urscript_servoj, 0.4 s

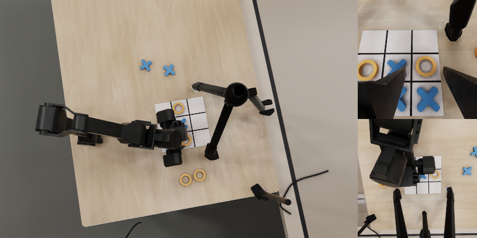R joints -15 78 32 -11 -9 -14, 305 -56 49, 57 0 -82, 2 -100 1, 57. Camera 280 -189 1382, 2 15 -99, 99 -15 0
servoj([-0.2663, 1.3556, 0.5635, -0.1946, -0.1526, -0.2397])
rq_move(86)

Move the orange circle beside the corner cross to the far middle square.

servoj([-0.2868, 1.4177, 0.5974, -0.1750, -0.1656, -0.2523])
rq_move(85)
